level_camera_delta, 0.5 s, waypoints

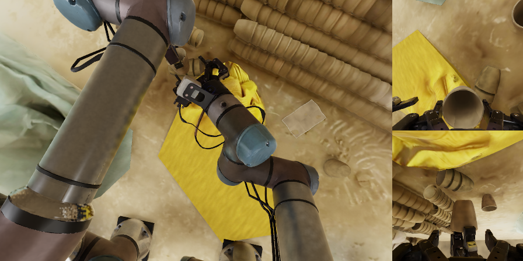R -67 542 193, -50 50 71, -82 0 -58, 77. L -106 574 239, 25 90 -37, -24 43 87, 66. Camera 744, -9 100 4, 100 9 0

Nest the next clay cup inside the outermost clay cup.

R520482471500500500510 L460507514509500507499
